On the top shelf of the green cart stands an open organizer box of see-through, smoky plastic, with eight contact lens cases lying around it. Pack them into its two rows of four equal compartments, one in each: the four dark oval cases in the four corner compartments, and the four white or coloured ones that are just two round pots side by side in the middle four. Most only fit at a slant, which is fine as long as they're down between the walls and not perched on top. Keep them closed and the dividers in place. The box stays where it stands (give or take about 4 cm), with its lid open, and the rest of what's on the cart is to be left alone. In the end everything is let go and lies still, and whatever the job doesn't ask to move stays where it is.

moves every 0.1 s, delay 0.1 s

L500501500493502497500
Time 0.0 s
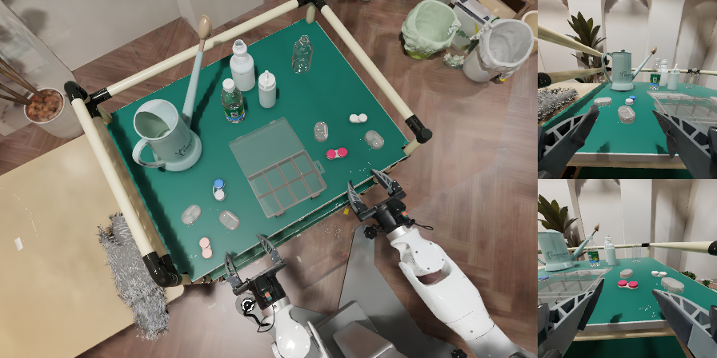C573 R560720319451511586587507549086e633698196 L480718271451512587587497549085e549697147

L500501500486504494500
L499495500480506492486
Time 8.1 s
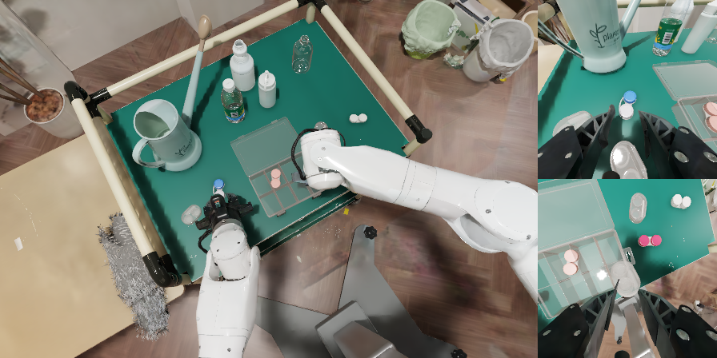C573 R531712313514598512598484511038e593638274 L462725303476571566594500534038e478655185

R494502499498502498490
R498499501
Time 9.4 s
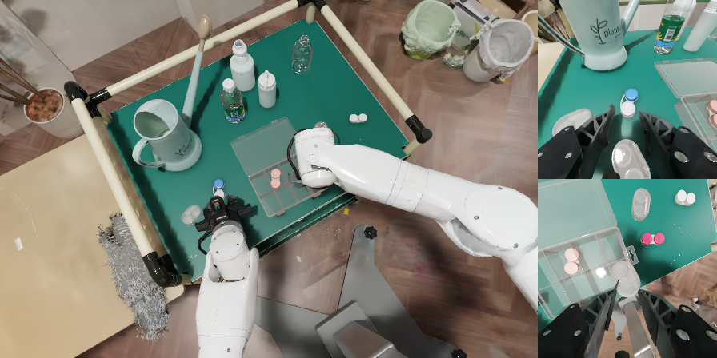C573 R531714314515598510598484512038e590637272 L462726303476571566594499534038e478656185

R499521497 L498519511
R500519498 L498515508
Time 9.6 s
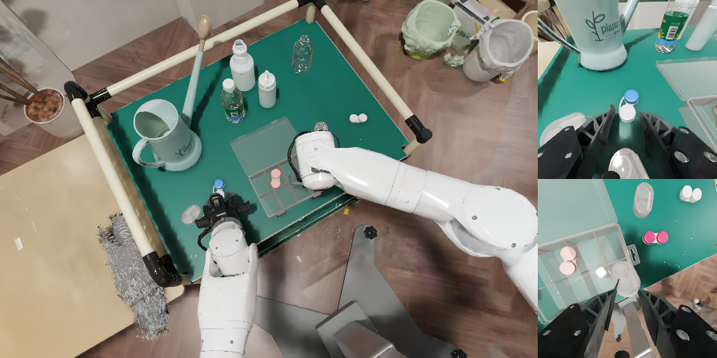C573 R531717313515598510598484512038e591639272 L461730305476571567594499534038e480657188

R500513498 L498509506
R500508498 L500507503
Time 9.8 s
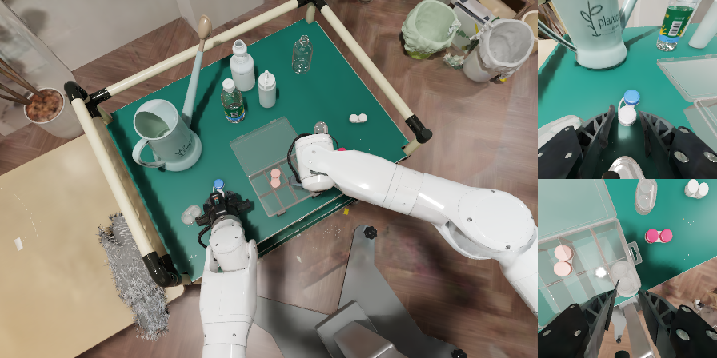C573 R531721313515598510598484512038e590640272 L461732307476571566594499534038e482658191

R500504498500500500520e499507498 L500503501500499501462
R499503498500500500520e499507498 L501502500500500501462
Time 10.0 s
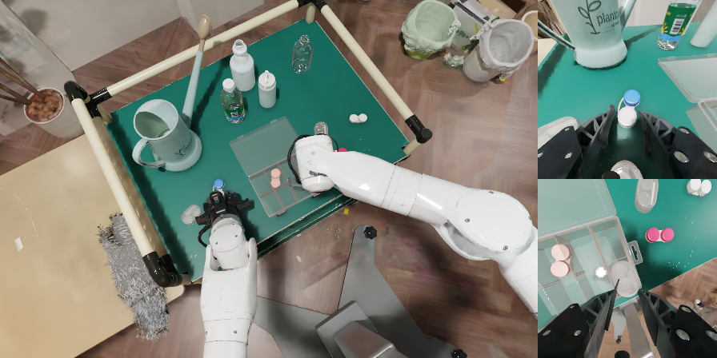C573 R531722314515598511598484512039e590641271 L460733308476571566594500535033e482658191

R498503496498500500516 L502501500500500500473
R500502498 L502501500500500500473
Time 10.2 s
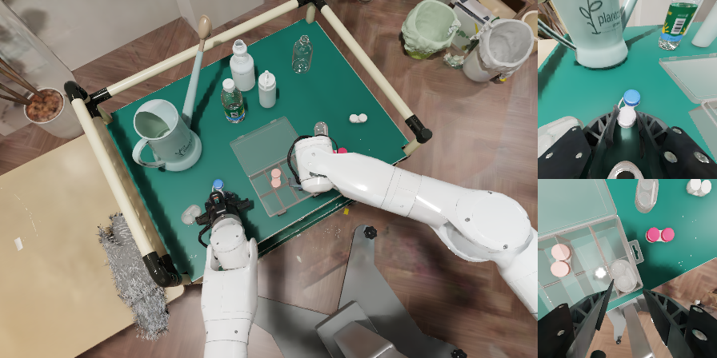C573 R531722313515598511598484512055e590642271 L460733308475570566594500535028e482658191

R499501498 L502501500500500500473
R499501498 L502501500
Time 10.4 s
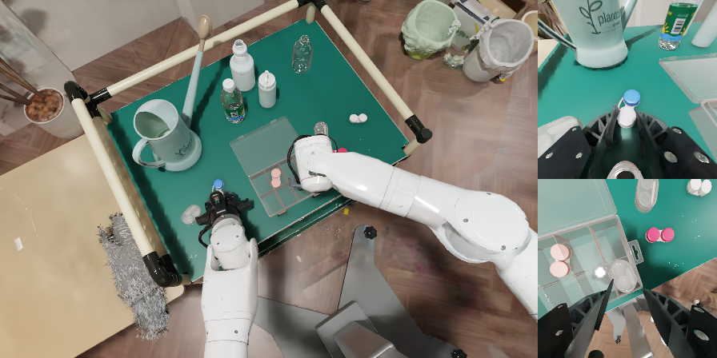C573 R531722313515598510598483512056e589642271 L460733308475570566594500535028e483658191

R499501498 L502501500
hold
hold
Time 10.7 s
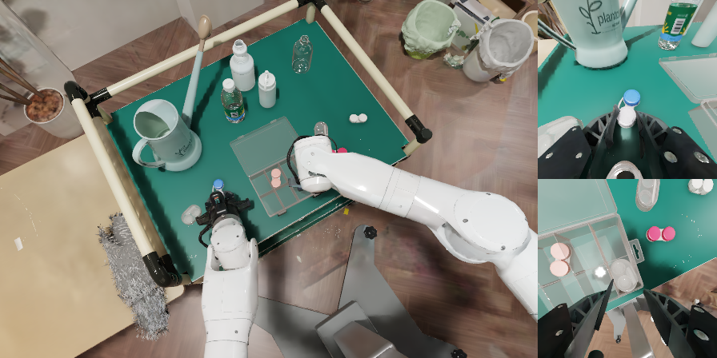C573 R531722313515598510598484512056e589642271 L460733308475570566594500535028e483658191

R500495500 L501496500
R499490499 L501491500
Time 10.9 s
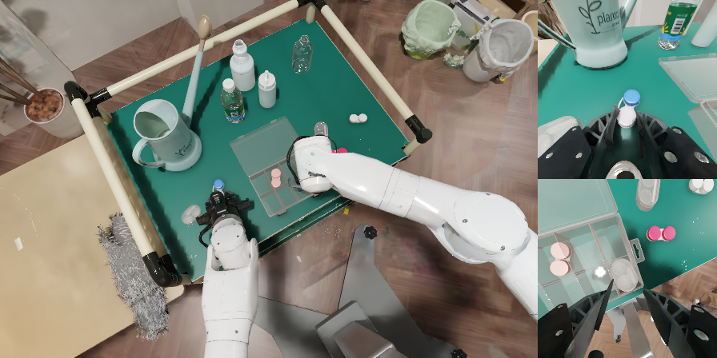C573 R531722313516598510598483512056e589642271 L461733308475570566594500535028e482658191

R498482500 L503479499495500499490
R498478501 L505467500491499498490
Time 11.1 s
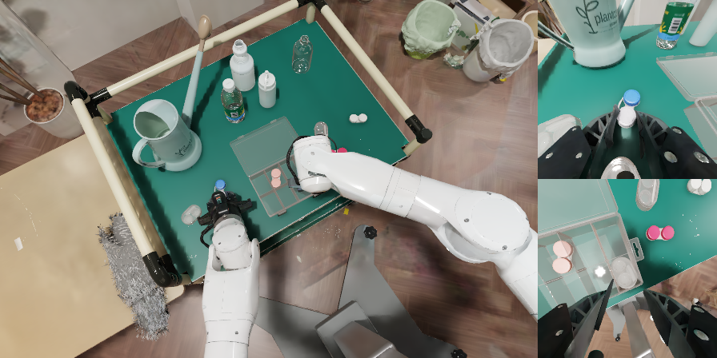C573 R531720312516598509598483513056e589641271 L462732306476573564594500535028e482657191

R505479504502491504500 L522457504488498498490
R512482507504481507500 L537457502485498498490
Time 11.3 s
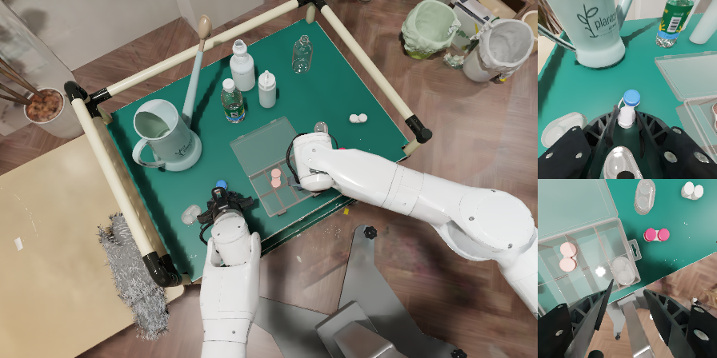C573 R531716312514598510598484515056e592640273 L464726305476579557593502537028e481654193

R521491513505475508500 L554464504484499497490
R522498514504472509500 L554472502484498497490e521494534
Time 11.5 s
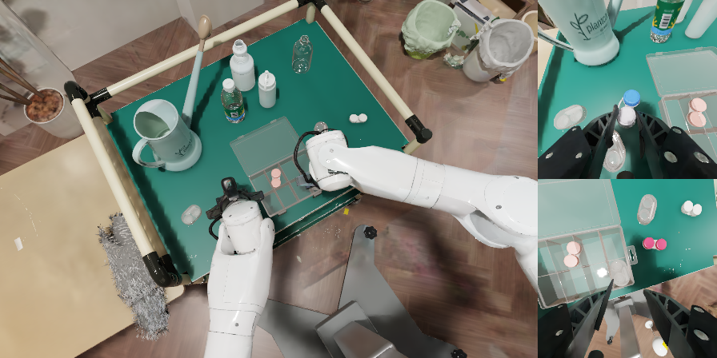C573 R534713314507599515595489529056e603638278 L473719304476586545592506538028e483652198

R522504520504472508493 L558481501484499497490
R519506523504472508493 L556486500483499497490
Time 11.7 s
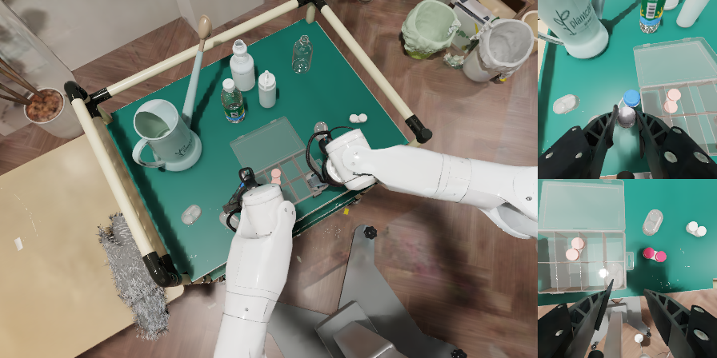C573 R538713318497598519587494549055e614638281 L485715303478592533592508538028e488651205

R515510523503472508492e537500503 L552491500484499497490
R513511526503473509495e531499501 L547493501486498498490
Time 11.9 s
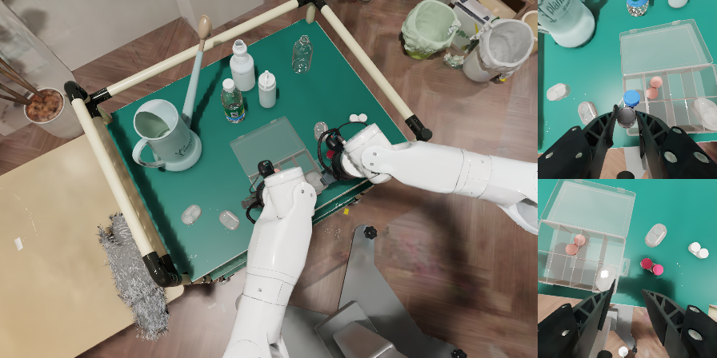C573 R541714323486597520575497566049e623638282 L496714302480596521592511537028e494650212

R511512527503477507493 L532498501490498499490e525480526
R511514530503480506495 L521501502494499500490e518480518
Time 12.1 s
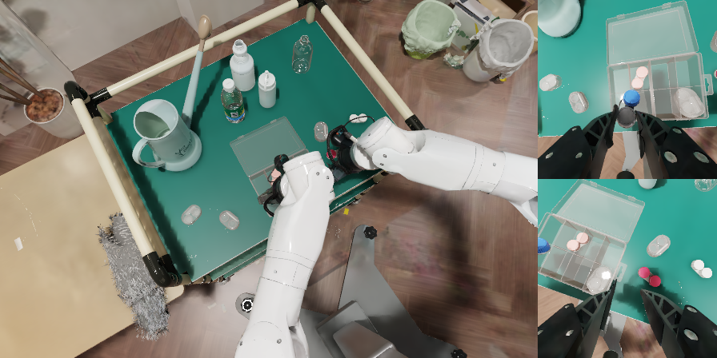C573 R542716328477595520563499578045e628638282 L506714302482598511592513537028e501647218

R511518527501488502500 L501498501497499502490
R510519526501496500500e487492501 L499498501
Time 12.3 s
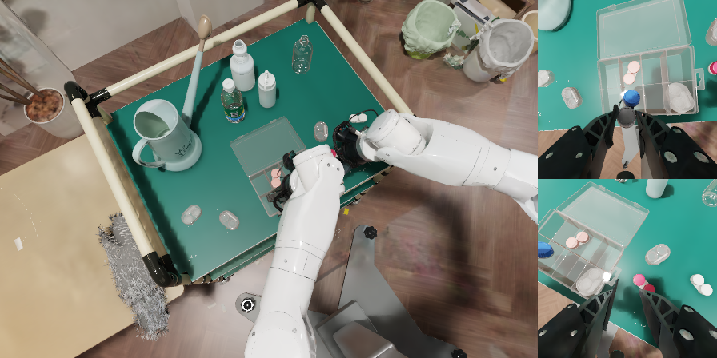C573 R543719333471594518553500585042e629638282 L510714302482598507592514537028e504644221

R505513517e486492501 L496497501
R504509509 L497498501e498486502
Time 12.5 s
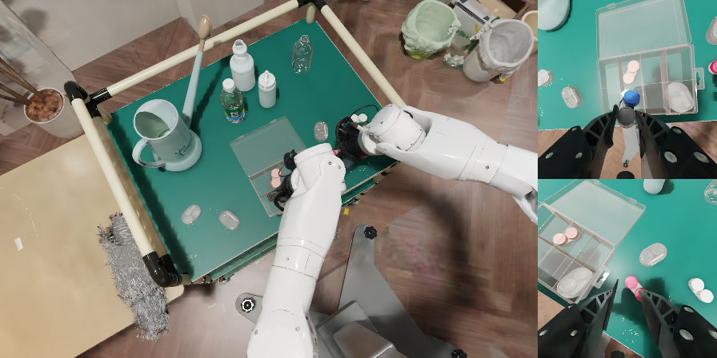C573 R544722337470594517551501586041e626637283 L510714302482598507592514537028e504643222

R502504504 L497498501e498486502
R500501502 L492496501
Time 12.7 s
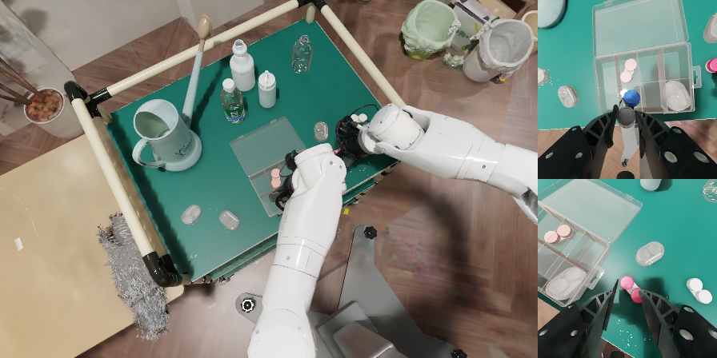C573 R545724339470594518551500586041e625636283 L510714302482598507592514537028e504641222

L498499500
hold
